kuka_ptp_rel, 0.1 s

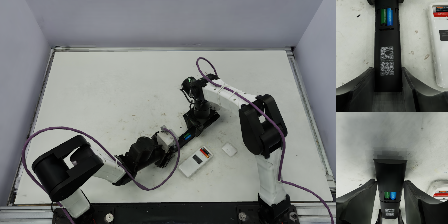R joints 31 123 93 -63 4 81, 322 -82 22, 0 -8 -100, -76 -64 5, 38. L joints -51 95 22 47 1 0, 238 18 19, 56 -69 -45, -78 -63 -1, 40. Camera -153 26 947, 51 0 -86, -1 -100 0

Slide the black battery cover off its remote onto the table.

R: PTP_REL {A1 -1.44, A2 0.13, A3 0.75, A4 0.54, A5 0.03, A6 -1.42}
R: GRIP(28.1)
L: GRIP(19.8)
